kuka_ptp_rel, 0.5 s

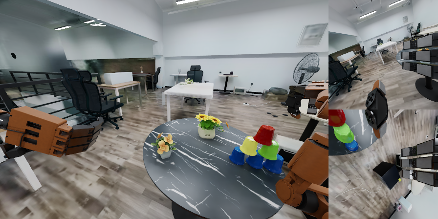R joints 159 -78 -75 -106 -36 76 -16, 548 -651 291, 0 0 -100, 25 97 0, 74, tips -132 -45 138, -176 -128 131, -154 -158 128, -129 -184 115. L joints -136 -39 -102 100 -125 -112 -67, 492 404 242, 94 27 -19, 32 -90 29, 87, tips -133 50 136, -179 148 125, -153 175 125, -127 201 113. Torso joints 299. Base. Camera 74 0 515, 92 1 -38, 1 -100 -1

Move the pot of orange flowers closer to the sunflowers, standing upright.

R: GRIP(72.9)
L: GRIP(86.3)
SET_base({forward 25.5, left 2.6, turn_left -0.67})
